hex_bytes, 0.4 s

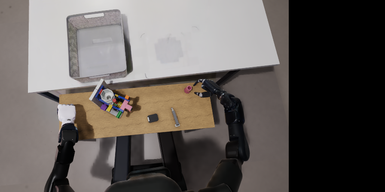R 270 1105 292, -92 39 -4, -4 -1 100, 35, tips -55 87 161, -59 140 173, -48 91 112, -66 101 104, -85 106 97. L -395 1074 152, -41 91 3, 4 -2 100, 55, tips -5 85 164, -6 160 170, 13 109 112, 26 107 111, 47 108 113. Camera 1061, -1 97 22, 100 1 0

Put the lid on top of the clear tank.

86C8047C08118347E490D8008008008008008008008008008008008008008008007E47FE78880B7E97FDE74800800800800800800800800800800800800800800800
